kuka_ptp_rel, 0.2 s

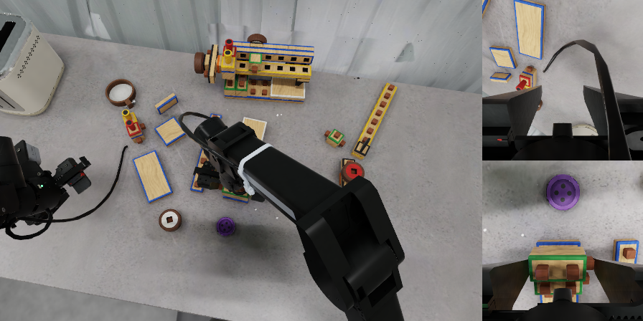R joints 41 135 99 -52 2 50, 337 31 58, 0 1 -100, 16 99 1, 74. L joints 22 74 46 -37 10 -22, 281 333 179, 41 -1 -91, -60 75 -28, 50. Camera 134 1 757, 37 3 -93, 8 -100 0

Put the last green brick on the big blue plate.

R: PTP_REL {A1 0.03, A2 0.26, A3 0.14, A4 0.07, A5 0.00, A6 0.04}
R: GRIP(33.7)
L: GRIP(50.5)
